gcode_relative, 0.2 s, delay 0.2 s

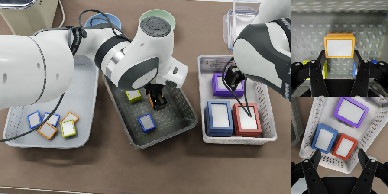R 453 -238 170, 0 -1 -100, 47 -88 0, 77. L 454 16 35, 0 1 -100, -89 -46 -1, 57. Camera 11 -2 858, 48 4 -88, 8 -100 -1

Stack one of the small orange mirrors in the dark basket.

T2 G91 G1 X-0.3 Y-0.2 Z-0.7 A0.0 B0.0 C0.0 S42.3
